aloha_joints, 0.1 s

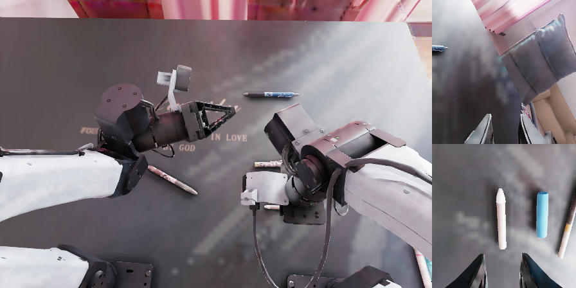R joints 30 75 44 -59 0 -61, 165 -135 59, -1 0 -100, 100 1 -1, 28. L joints -18 92 25 57 47 -51, 310 0 154, 41 -90 -12, -44 -31 84, 22. Camera 59 -11 557, 41 6 -91, 7 -100 -3
[-0.318, 1.602, 0.440, 0.989, 0.822, -0.885, 0.22, 0.525, 1.311, 0.765, -1.031, -0.001, -1.057, 0.28]

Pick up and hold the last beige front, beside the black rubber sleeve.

[-0.326, 1.653, 0.466, 1.169, 0.864, -0.833, 0.23, 0.526, 1.311, 0.765, -1.031, -0.001, -1.057, 0.29]
